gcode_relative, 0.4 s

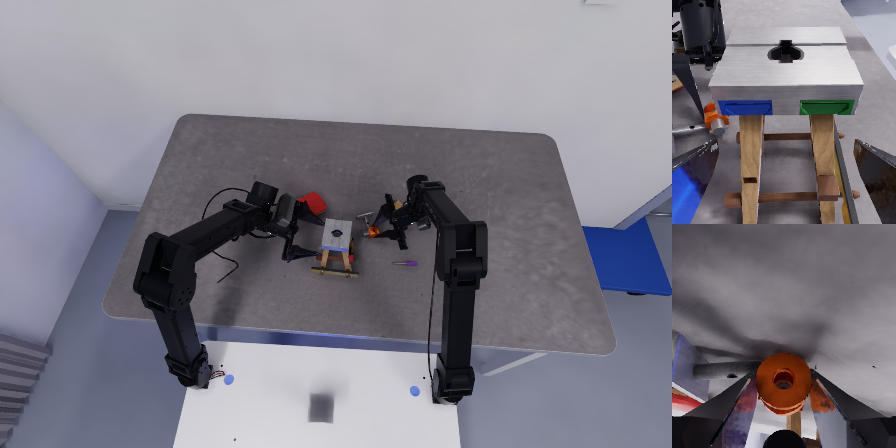R 428 -134 20, -5 65 -75, -95 -27 -16, 32. L 337 28 129, -7 -91 -40, -100 8 -1, 87. Camera -108 -41 973, 50 3 -86, 5 -100 0

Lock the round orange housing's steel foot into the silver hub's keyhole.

T1 G91 G1 X-7.7 Y-0.6 Z25.7 A-0.8 B-1.3 C1.2 S0.0
T2 G91 G1 X-0.3 Y-11.9 Z-4.2 A0.0 B0.0 C0.0 S87.8
